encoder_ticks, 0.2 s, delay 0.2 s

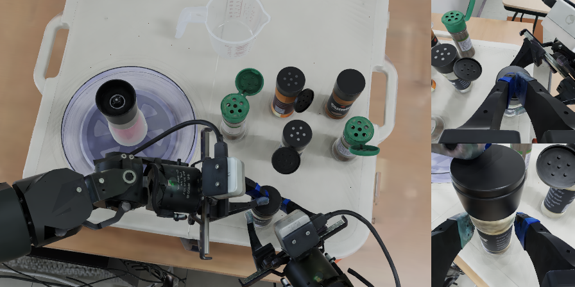R joints -11 29 -32 69 11 12 27, 234 -82 66, 72 60 -34, 64 -77 -1, 38. L joints -29 -29 72 80 -27 -24 -1, 232 -79 137, 14 -90 -42, -99 -16 0, 0. Camera 58 -42 911, 29 5 -96, 16 -99 0
1924,2382,1681,2836,2174,2185,2359,38,1718,1721,2863,2961,1741,1775,2038,0

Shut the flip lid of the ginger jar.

1924,2382,1681,2833,2174,2185,2358,0,1716,1695,2853,3017,1710,1776,2081,0
